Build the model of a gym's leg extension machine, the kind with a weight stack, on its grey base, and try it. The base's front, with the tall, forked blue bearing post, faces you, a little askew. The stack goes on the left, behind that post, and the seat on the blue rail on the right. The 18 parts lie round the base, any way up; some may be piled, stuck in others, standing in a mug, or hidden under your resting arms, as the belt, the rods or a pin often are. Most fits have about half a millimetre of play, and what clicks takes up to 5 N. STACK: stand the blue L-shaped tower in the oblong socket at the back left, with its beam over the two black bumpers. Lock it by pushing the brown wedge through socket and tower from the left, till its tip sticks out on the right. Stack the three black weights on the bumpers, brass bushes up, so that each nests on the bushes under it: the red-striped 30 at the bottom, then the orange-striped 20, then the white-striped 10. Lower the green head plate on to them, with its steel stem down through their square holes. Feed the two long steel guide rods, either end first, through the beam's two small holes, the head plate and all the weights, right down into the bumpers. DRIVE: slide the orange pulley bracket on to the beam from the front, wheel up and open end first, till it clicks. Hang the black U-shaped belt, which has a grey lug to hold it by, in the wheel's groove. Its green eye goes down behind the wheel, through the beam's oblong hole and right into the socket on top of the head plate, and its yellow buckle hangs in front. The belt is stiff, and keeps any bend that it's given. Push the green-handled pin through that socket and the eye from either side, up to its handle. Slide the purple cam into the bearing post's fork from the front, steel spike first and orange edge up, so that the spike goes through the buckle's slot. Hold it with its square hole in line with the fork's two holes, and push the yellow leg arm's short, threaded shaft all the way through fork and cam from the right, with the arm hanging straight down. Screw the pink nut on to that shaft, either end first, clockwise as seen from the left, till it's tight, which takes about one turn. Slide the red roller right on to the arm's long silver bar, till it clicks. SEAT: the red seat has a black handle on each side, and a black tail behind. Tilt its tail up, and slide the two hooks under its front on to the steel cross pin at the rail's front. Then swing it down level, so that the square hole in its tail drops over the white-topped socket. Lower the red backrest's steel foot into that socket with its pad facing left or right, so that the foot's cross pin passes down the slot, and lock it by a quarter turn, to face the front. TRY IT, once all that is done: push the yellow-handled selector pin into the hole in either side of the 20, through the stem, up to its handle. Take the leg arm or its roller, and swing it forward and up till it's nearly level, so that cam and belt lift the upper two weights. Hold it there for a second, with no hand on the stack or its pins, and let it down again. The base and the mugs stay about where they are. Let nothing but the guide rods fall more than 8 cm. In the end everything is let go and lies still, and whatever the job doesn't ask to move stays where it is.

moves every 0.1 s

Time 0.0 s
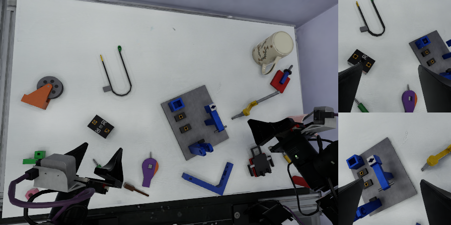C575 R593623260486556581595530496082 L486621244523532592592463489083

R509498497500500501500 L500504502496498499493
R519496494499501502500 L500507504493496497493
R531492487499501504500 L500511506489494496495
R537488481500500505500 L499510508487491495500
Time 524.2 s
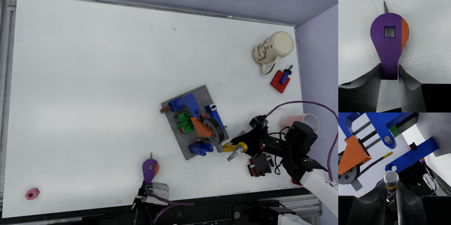C575 R584649245410530532509584446012 L519667213518560578598498479024

L535460503505496482490
L540463503506494477490
L545462504507493473490
L549458505507492469490
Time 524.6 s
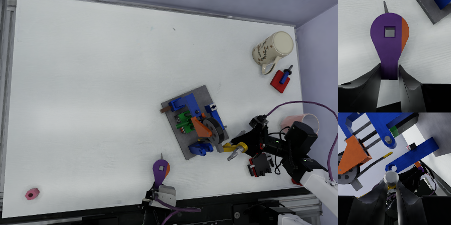C575 R584649245410530532509584446012 L528662213524555580597485481024

L551453505507491466490
L551451504507491465490
L550450502506491464490
L549451502506490464490
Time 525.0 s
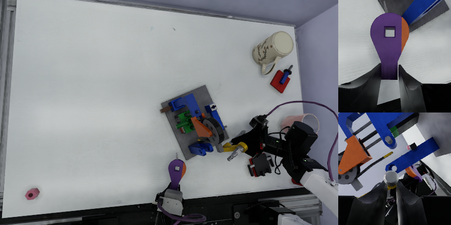C575 R584649245410530532509584446012 L539655213532545583592463485024

L548450501505490463490
L547452501504490463490
L546452500504490462490
L545455500504490462490
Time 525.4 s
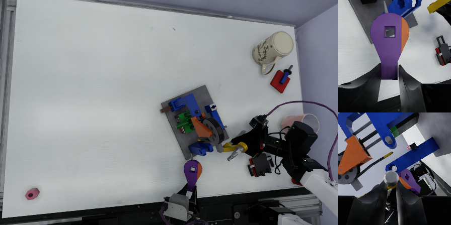C575 R584649245410530532509584446012 L549650213536536586582444489024

L544457499503490462490
L542460498503489461490
L540462498502489461490
L537467498502488460490
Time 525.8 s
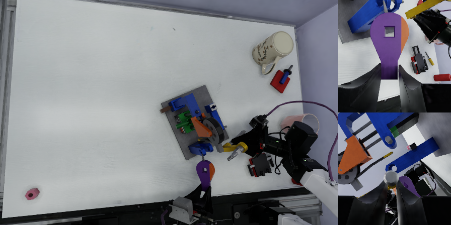C575 R584649245410530532509584446012 L560647213535522591566425493024

L536470497501489460490
L536472495500490458490
L535474493499492457490
L532478491498493456490
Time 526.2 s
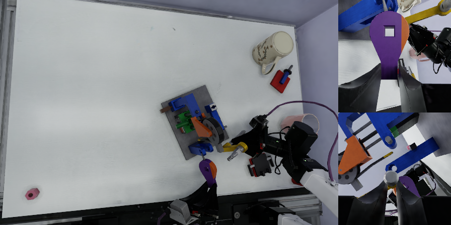C575 R584649245410530532509584446012 L565648214525510596546411497024

L529483489498495457490
L524489487497496459490
L519493488497497461490
L512488495497498467490
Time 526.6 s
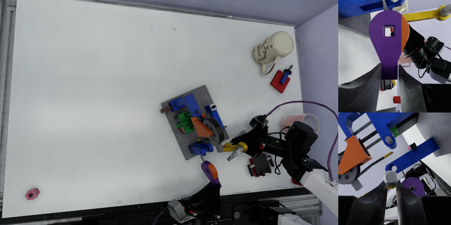C575 R584649245410530532509584446012 L569652212522503598521402499024

L507485502497498473490
L502482506498498479490
L501484507499498484490
L499489509499498490490
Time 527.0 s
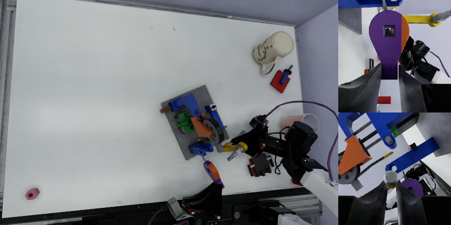C575 R584649245410530532509584446012 L570650213521501598504400500024

L498493510499499494490
L498494510500499496490
L496494512500499497490
L495494512500499497490
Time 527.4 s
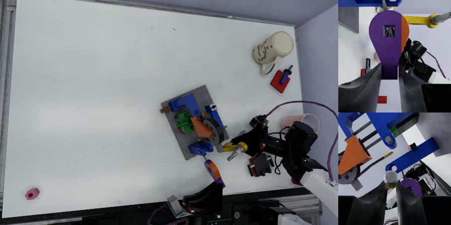C575 R584649245410530532509584446012 L570649214523501597501400500024

L494496511
L494496511500497499490
L494496510500496499490
L493496510500495499490
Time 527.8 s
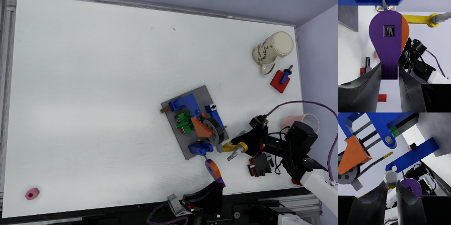C575 R584649245410530532509584446012 L570649214524501597500400501024

L493496510500495499490
L494496507500496499490
L496496501
L497496499
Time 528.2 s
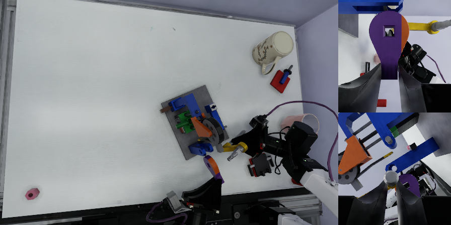C575 R584649245410530532509584446012 L569649217522501598500400501024

L497496498
L497496499
L497496499
L498498499
L499500498
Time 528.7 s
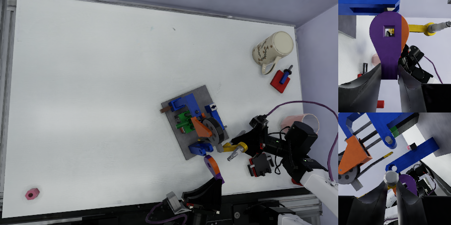C575 R584649245410530532509584446012 L569648217521500598499400501024

L500502498
L500502498
hold
hold
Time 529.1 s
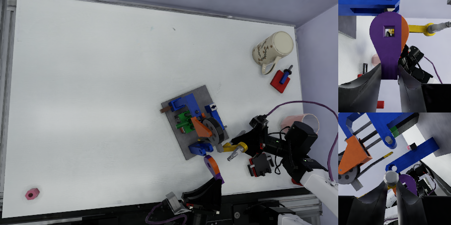C575 R584649245410530532509584446012 L569648217520500598499400500024

hold
L500501500500502501490
L500500501501505501490
L499500502501506501490
L501500503501506501490
L503498504501505500490
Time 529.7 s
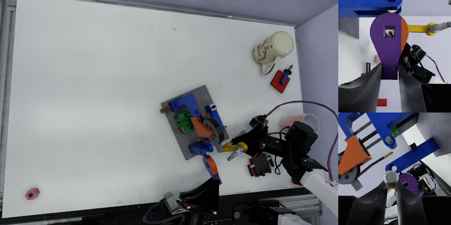C575 R584649245410530532509584447012 L567649217522500597501400500024

L504496506501504499490
L503496506500504498490
L502495506500504498490
L502495506500504498490
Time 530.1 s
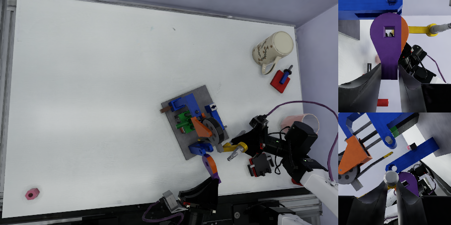C575 R584649245410530532509584447012 L567649217523500597502400500024

L502495506500503498490
L504495507500503498490
L506496507500503498490
L506496507500503498490
L505496508500503498490
L504496509500503498490
L503496510500503498490
L503496510500503498490
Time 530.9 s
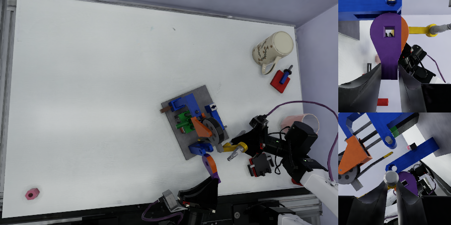C575 R584649245410530532509584447012 L566649218524501597502400500024

L503496510500503498490
L503496510500502497490
L503496510500502497490
L503496510500502497490
L503496510500502497490
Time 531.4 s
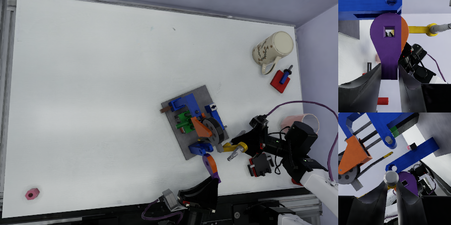C575 R584649245410530532509584447012 L567649218526501597502400500024

L503496509
L501496508
L502496501
L505498491
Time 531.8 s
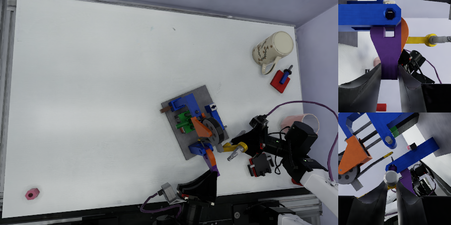C575 R584649245410530532509584447012 L565648223523500597501400500024

L506498489500503499490
L505499491
L505499492
L504499495
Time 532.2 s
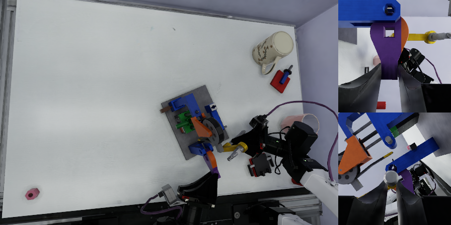C575 R584649245410530532509584447012 L566648221524500597500400500024

L503499497
L502499499
L502499499
L502499500
L502499500
L502499499
L502499499
L502499499
L502499500
L502499500
L502500500
L500500503500499500490
L498500506
L497500508
L497500508
L496500510
L496500511
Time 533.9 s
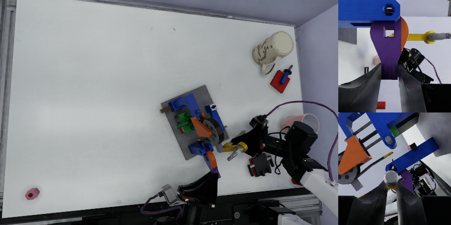C575 R584649245410530532509584447012 L566648222524500597500400500024

L496500511
L496501510
L495501510
L495501511
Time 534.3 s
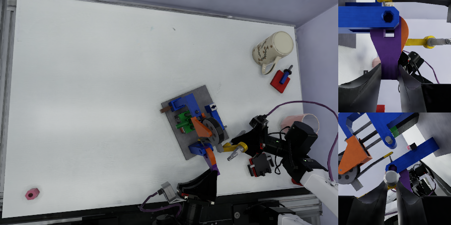C575 R584649245410530532509584447012 L565647224523500597499400500024

L495501511
L494502511
L495503508
L496503505
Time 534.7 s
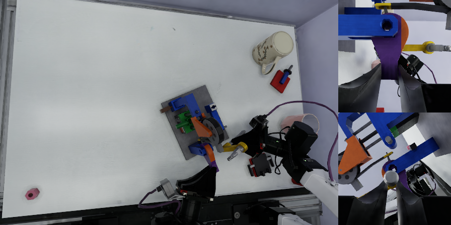C575 R584649245410530532509584447012 L564647227522500597499400500024

L497503503
L498503503
L498503503
L498503503
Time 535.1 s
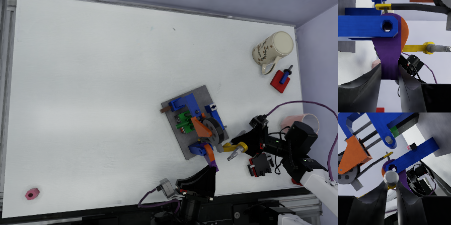C575 R584649245410530532509584447012 L564647227523500597500400500024

L498502502
L499501501
hold
hold
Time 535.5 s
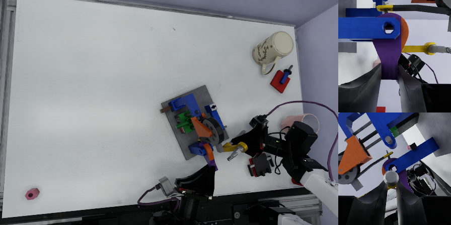C575 R584649245410530532509584447012 L564648227524500597500400500024

hold
L499501501501499500490
L499500502
L499500502
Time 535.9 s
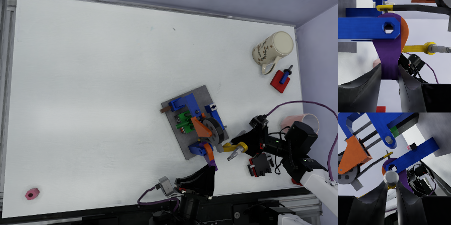C575 R584649245410530532509584447012 L564648227524500597500400500024

L499500502
L499500502
L499500502
L499500502
L499500502
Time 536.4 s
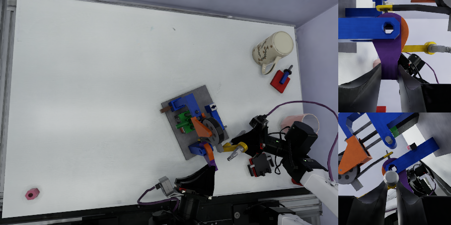C575 R584649245410530532509584447012 L564648227524500597501400500024

L499500502
hold
hold
hold
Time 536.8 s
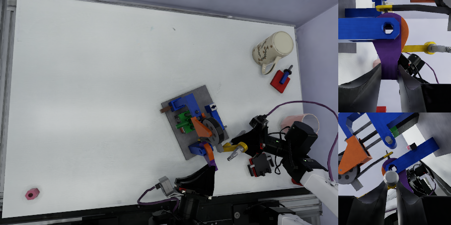C575 R584649245410530532509584446012 L564648227524499597501400499024

R506507505501502498490
R511513510503505496490
R517524516506507492490
R521529520508509489490
R520531519509509488490
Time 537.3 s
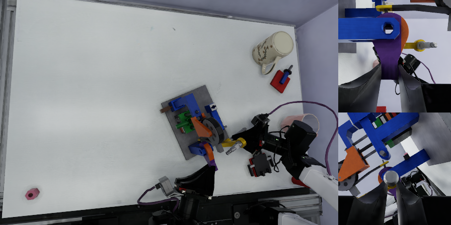C575 R588654249414533538510585448012 L564648227524499597501400499024

R514523513507506490490
R510521509506505491490
R507521506505504492490
R507522506504504492490
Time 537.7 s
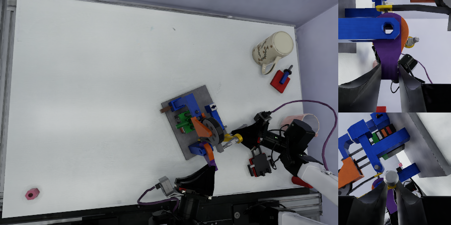C575 R591659253417536543514587453012 L564648227524499597500400499024

R506523504503504492490
R506520502502503493490
R505516500501503494490
R502515498500502495490
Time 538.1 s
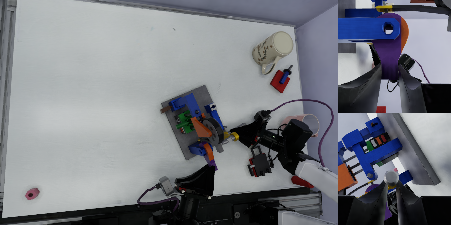C575 R592663254420539545517587454012 L564648227524499597500400499024

R500515497500502495490
R499516497500501495490
R498517496500501495490
R498515495499501496490
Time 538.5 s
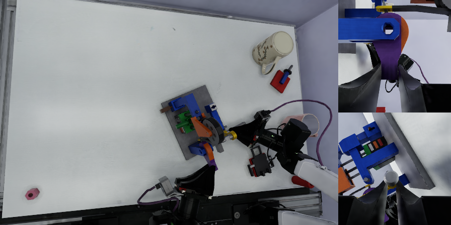C575 R592665255421541546518587455012 L564648228524499597500400499024

R497512495499500497490
R498509495
R498508495 L501501498
R498507495 L501502496
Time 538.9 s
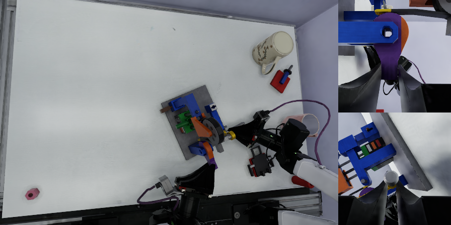C575 R592666255422541546519587455012 L563647229523499597499400499024

R499507495 L501502496
R499507495 L501502496
R500505496 L501502496
R500503498 L501502496
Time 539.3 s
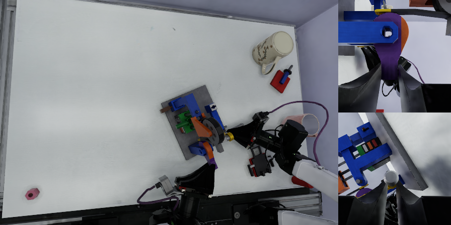C575 R592667254422543546520586454012 L563647229523499597499400499024

L501502496
L501502497
L500502498
L500502498
L501502497500499501490
L503502496500498500490
L502502497
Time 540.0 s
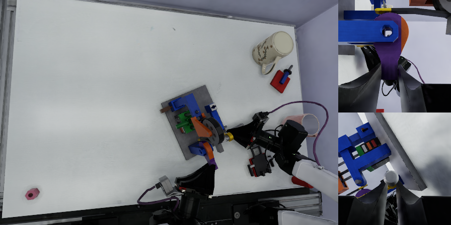C575 R592668254422543546521586454012 L564647228523499597499400499024

L502502498
hold
L500500502
L500500502
L500500502
